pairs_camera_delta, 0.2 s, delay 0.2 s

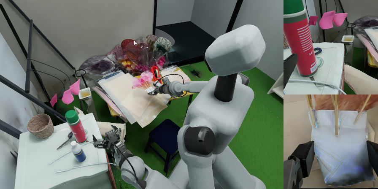R 77 -20 1410, -49 11 87, 74 -48 47, 63. L -208 185 908, -59 -37 72, 80 -42 43, 100. Camera 1135, 0 -69 -73

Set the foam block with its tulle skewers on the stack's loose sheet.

R: position x=-27 y=+44 z=+32 rotation rx=+0.3 ry=+0.2 rz=-0.4 grip=-41
